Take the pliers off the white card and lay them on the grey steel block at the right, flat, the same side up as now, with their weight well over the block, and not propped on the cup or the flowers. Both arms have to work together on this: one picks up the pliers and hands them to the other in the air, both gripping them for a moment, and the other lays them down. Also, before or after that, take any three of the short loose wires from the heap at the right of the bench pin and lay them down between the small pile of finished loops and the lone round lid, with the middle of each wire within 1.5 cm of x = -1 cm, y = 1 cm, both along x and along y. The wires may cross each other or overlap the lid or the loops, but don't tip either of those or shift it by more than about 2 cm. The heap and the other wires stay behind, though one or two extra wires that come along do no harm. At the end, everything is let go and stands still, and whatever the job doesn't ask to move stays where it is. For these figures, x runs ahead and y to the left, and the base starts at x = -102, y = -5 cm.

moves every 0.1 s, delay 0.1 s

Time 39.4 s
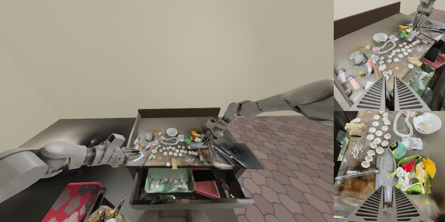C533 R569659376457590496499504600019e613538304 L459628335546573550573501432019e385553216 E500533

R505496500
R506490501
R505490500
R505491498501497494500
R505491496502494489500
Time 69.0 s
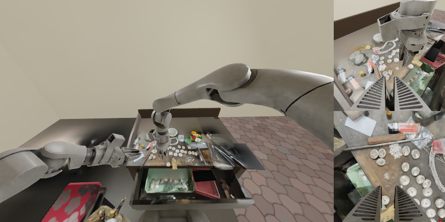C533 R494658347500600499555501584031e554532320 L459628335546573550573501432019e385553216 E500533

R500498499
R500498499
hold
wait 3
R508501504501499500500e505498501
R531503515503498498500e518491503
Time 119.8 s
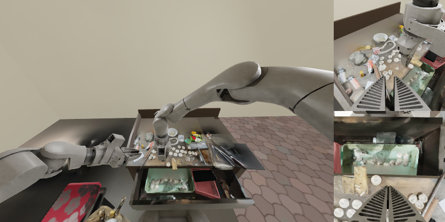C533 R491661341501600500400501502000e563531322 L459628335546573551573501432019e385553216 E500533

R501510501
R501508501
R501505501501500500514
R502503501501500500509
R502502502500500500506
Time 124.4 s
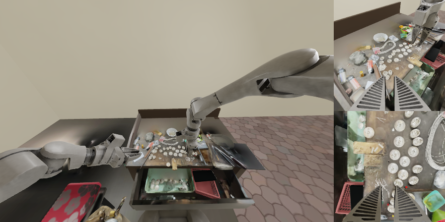C533 R536660354501600499499501600031e591524317 L459628335546573551573501432019e385553216 E500533

R502501502
R502501502
R501501501
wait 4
R500503500500500500469
R500505501500500500469
R500505500499500500486
R500504500
R499504499
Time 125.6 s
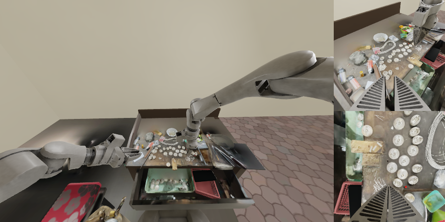C533 R537661355501600499499501600000e591525318 L459628335546573551573501432019e385553216 E500533

R500505499
R500505499
R500505499
R500504500
R500504500
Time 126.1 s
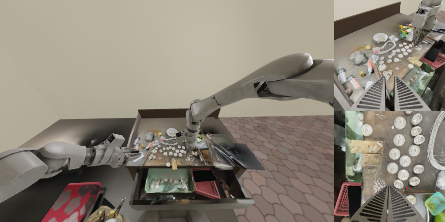C533 R536663354501600499499501600000e590526318 L459628335546573551573501432019e385553216 E500533

R500503500
R500504500
R500504500
R500504500
R500504500
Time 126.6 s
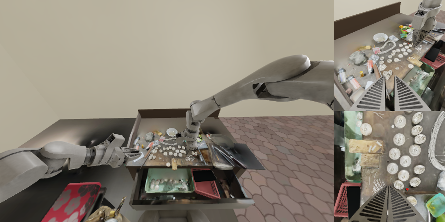C533 R536664354501600499499501600000e590527318 L459628335546573551573501432019e385553216 E500533

R500503500
R500503500
R500504500
R500504500
R501503500
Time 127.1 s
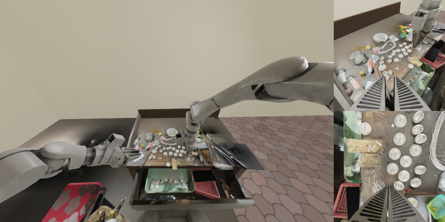C533 R536665354501600499499501600000e590528318 L459628335546573551573501432019e385553216 E500533

hold
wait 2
R500501499500503500500
R499501497500507500500
R499500495500509500500
R500500495500509500500
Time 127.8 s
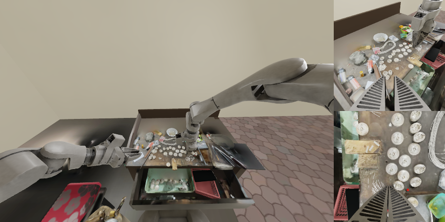C533 R536666354501600500504500600000e590529318 L459628335546573551573501432019e385553216 E500533

R500501494499508500500
R500501494499508500500
R500500496499505500500
R501500497
R500497498
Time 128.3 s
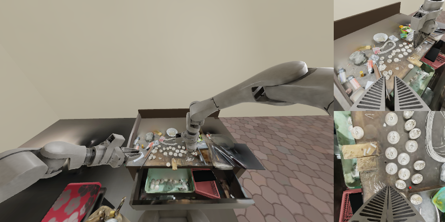C533 R536666353501600499515500599000e591531318 L459628335546573551573501432019e385553216 E500533

R500494498
R499489496500496501535
R497486494500492501535
R497484495500489500526
R498489498500493500505
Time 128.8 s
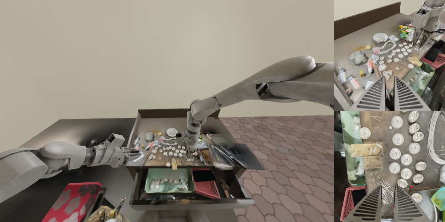C533 R536662351501600499508501600032e592528317 L459628335546573551573501432019e385553216 E500533

R498495500
hold
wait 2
R498499501500497501500e500498500
R493499506502490502500e498493501
R487497509504481502500e496487501
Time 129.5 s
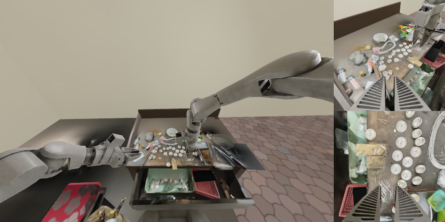C533 R535660352500600501498499600034e592523317 L459628335546573551573501432019e385553216 E500533

R483495506504473502500e494482501
R485495497502468502500e494478500
R493495487499466500500e494476500
R502494481497468497500e494477499
R508495480497474496500e494481499
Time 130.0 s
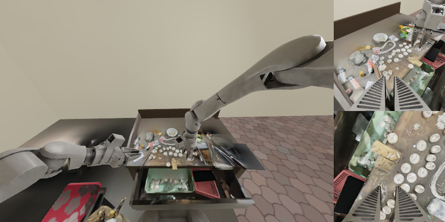C533 R531659350499600502447498585034e590515317 L459628335546573551573501432019e385553216 E500533

R508497486498483497500e497487499
R503498493499493499500e499494500
R500499498
hold
hold
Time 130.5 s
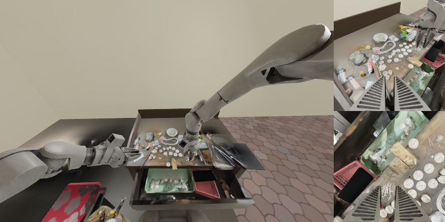C533 R533658346501600500435501576034e589511317 L459628335546573551573501432019e385553216 E500533

hold
R498500500500497500500e500500500
R493501501500491501500e500501500
R489501501501483503500e501502500
R487502498501477503500e502503500
R490503493500473502500e502504501
R494504489500470500500e501504501
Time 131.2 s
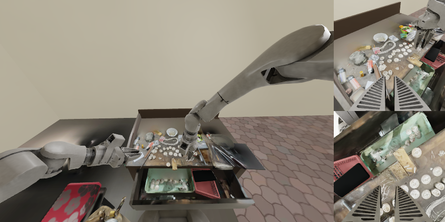C533 R529658346498600502417497556034e589512317 L459628335546573551573501432019e385553216 E500533

R501504488499470499500e502504501
R507505487499474498500e502504500
R510505490499480497500e502503500
R508504493499488498500e501503501
R503502496499495499500e501502500
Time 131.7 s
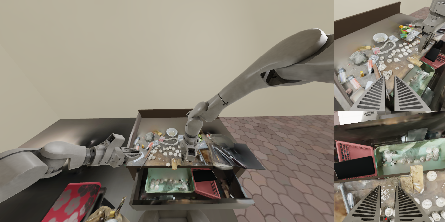C533 R531660340501600501401501513034e589513317 L459628335546573551573501432019e385553216 E500533

hold
hold
hold
hold
R499506501500500500495
R500510500500499500495
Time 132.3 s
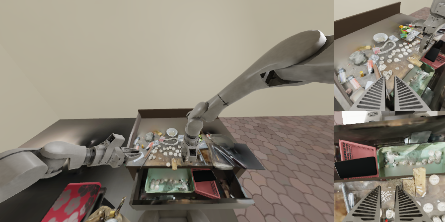C533 R531661340501600501401501512033e589514317 L459628335546573551573501432019e385553216 E500533

R500512500500499500495
R499508500
R500507500
R500507501
R501506501
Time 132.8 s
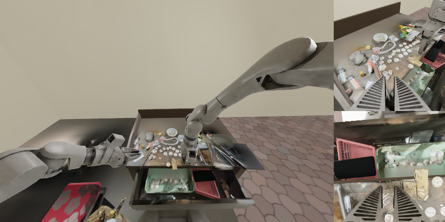C533 R531664340501600500401501511028e589517318 L459628335546573551573501432019e385553216 E500533

R501504500
R501504501
R500504501
R500503501500500500495
R500502501500500500495
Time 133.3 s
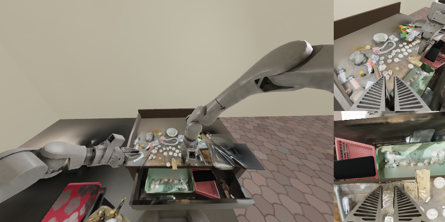C533 R531666340501600500401501511027e588518318 L459628335546573551573501432019e385553216 E500533

R501502500500501500495
R501502500500501500495
R500502500500500500495
R501501501501501500495
R501500501501501500495
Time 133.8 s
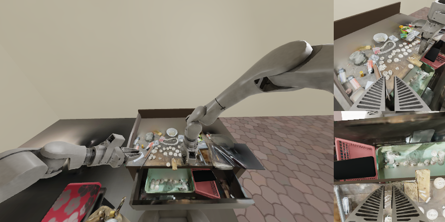C533 R531666339501600500401501512017e588518318 L459628335546573550573501432019e385553216 E500533

R501500501500500500495
R501500501500500500495
R501500501500500500495
R501501501500500500495
R501498501500500500509
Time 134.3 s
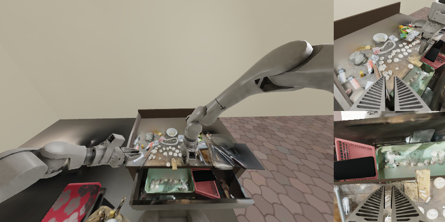C533 R531666339501600500401501511016e589517318 L459628335546573551573501432019e385553216 E500533

R500495501
R500490500
R500486499
R500484499
R499484500
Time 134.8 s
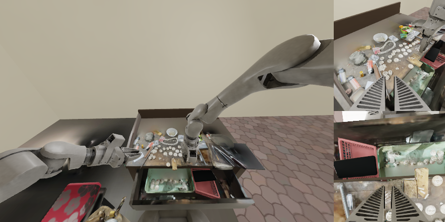C533 R532661340501600501401501511016e589515317 L459628335546573551573501432019e385553216 E500533

R498490499
R498496499
R499499499
hold
R499499499
R499499499
hold
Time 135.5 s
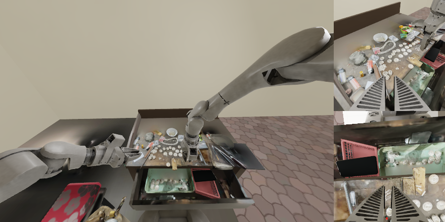C533 R531659340501600501401501511016e588513317 L459628335546573551573501432019e385553216 E500533

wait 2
R493501504501500499500e494503503
R475503514502500498500e480513509
R450507521502499498500e462525515
R429510516e449535515
R419509502499500500500e445539511
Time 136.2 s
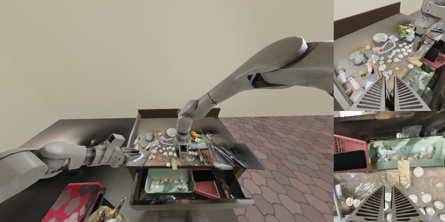C533 R513658347503600504401502511016e579519320 L459628335546573551573501432019e385553216 E500533

R424508490497500501500e452536505
R448506488497500501500e467526501
R478506491e486512500
R496504496
R500502498
